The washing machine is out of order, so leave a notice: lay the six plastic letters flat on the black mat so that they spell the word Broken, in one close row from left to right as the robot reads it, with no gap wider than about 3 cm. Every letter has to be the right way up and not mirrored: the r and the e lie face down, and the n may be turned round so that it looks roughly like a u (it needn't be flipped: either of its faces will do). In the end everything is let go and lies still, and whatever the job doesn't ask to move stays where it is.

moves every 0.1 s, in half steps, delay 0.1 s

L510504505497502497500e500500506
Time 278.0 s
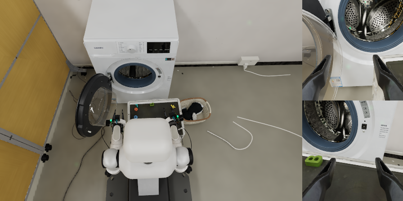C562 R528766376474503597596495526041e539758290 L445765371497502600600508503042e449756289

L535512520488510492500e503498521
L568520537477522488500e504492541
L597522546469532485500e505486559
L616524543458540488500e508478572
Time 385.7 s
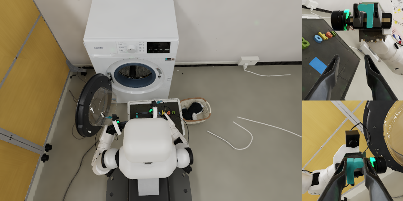C562 R477743354402480503488571569016e542751309 L471754347590495544528430435025e429750287

R500488500
R500476500
R501466502
R501462502
R503478500
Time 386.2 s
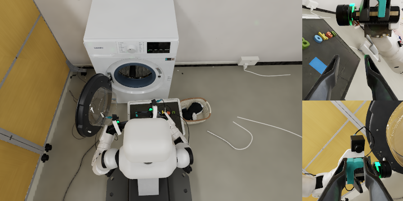C562 R476738354402480503488572569016e543750310 L471754347590495544528430434025e429750287

R503494500
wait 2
R500504500500500497500e501500502
R497514505499500490500e497498503
R492530509500502479500e494498505
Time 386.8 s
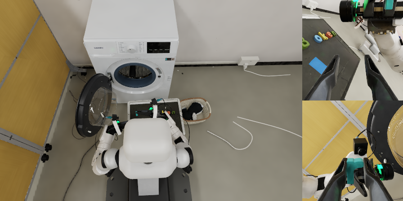C562 R477737354402482503489572569016e543750311 L471754347590495543528430434025e429750287

R490544516500506469500e492498506
R491556521498508460500e488496508
R495566522496508456500e487496509
R502572527495512451500e485496510
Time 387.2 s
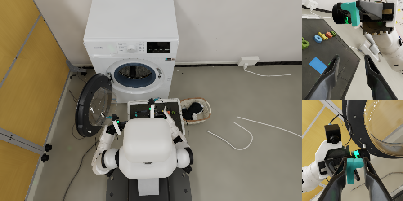C562 R475748357401509508512572568016e541749312 L471754347590495543528430434025e429750287

R510576531493514446500e483494511
R519576531490516442500e482492513
R529572533490520442500e479492513
R539566533490524442500e481492511
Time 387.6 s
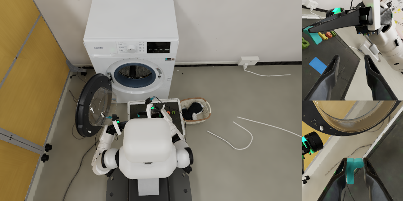C562 R478765364415549517549563560016e538748314 L471754347590495543528430434025e429750287

R547558531489526444500e481492511
R550548525490526448500e481492511
R551538522491530450500e482492510
R552530518492530454500e482490510
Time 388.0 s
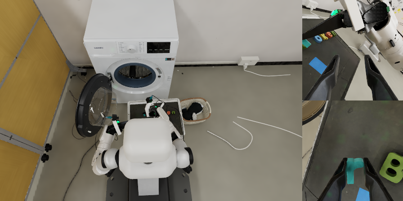C562 R489777370448581526582539542016e534746317 L471754347590495543528430434025e429750287

R549520514495528460500e484492509
R546512511496530464500e482492507
R539506509497526469500e484492509
R532502507498522476500e487492506
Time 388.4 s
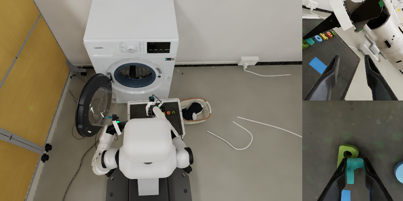C562 R500781373481593530597513520016e530745318 L471754347590495543528430434025e429750287

R525498505500518482500e490494506
R518498503500514487500e493494504
R508498501499508493500e494496502
Re497498503
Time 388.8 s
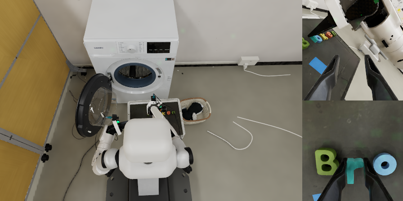C562 R505781374497595531600501508016e528743319 L471754347590495543528430434025e429750287

hold
hold
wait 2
R501504502
R501506502
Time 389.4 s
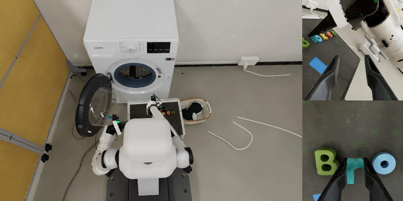C562 R505781374498595531600500507016e528743319 L471754347590495543528430434025e429750287

R500506500500502500500
R498508501
R500508500500504500500
R499506498
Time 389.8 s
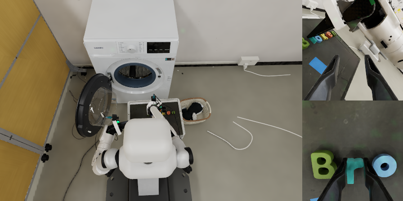C562 R506783374498595531600500506016e528743319 L471754347590495543528430434025e429750287

R500508500
R500510500500502500500
R499510498
R499508498498504501500
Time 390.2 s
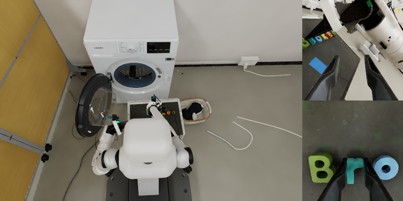C562 R506784374499595531600500504016e527743319 L471754347590495543528430434025e429750287

R499508498
R500504500
R500500500
hold
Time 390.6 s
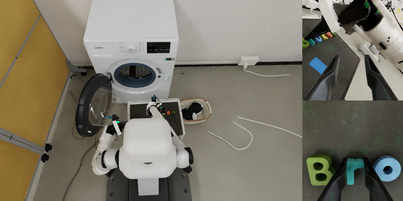C562 R506785374499595531600500503016e526743319 L471754347590495543528430434025e429750287

hold
hold
R500500500500500500514
R500500500500500500506
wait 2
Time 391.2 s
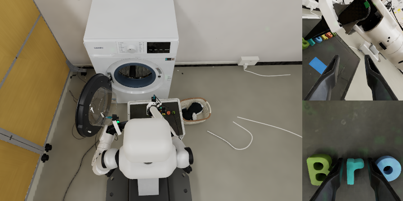C562 R505785374499595531600500503024e526743319 L471754347590495543528430434025e429750287

hold
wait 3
R500498500
R500486500
R501478502
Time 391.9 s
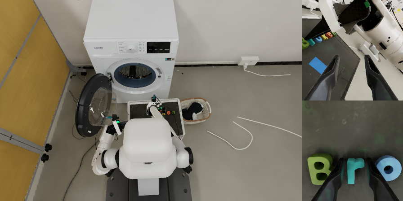C562 R505785374499595531600500503023e527743319 L471754347590495543528430434025e429750287

R520456502518500500500
R540436500534500500500
R549436495534500500500
R547434497535500501500
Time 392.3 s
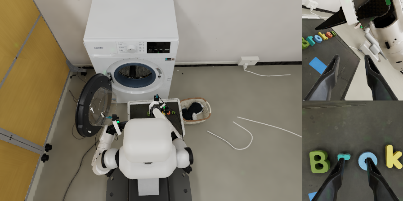C562 R511774374499589545600500503023e534746316 L471754347590495543528430434025e429750287

R527464498521500500500
R509494498
hold
hold
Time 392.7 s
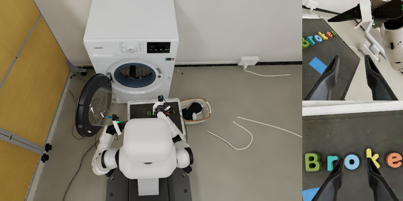C562 R515767374498583556600500503023e540748314 L471754347590495543528430434025e429750287

hold
hold
hold
hold
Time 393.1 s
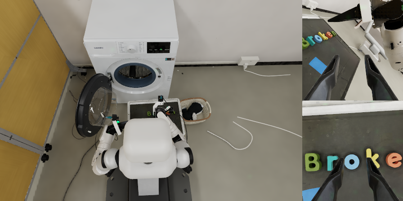C562 R515767374498583556600500503023e540748314 L471754347590495543528430434025e429750287

hold
hold
hold
hold
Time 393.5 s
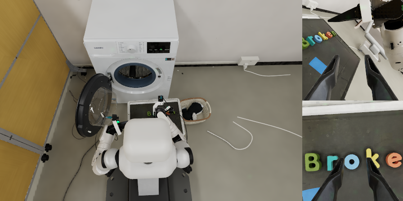C562 R515767374498583556600500503023e540748314 L471754347590495543528430434025e429750287

hold
hold
hold
hold
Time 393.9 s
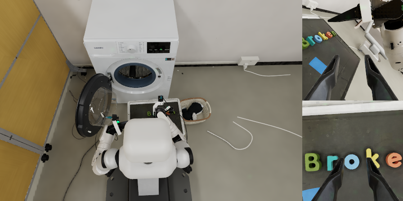C562 R515767374498583556600500503023e540748314 L471754347590495543528430434025e429750287

done
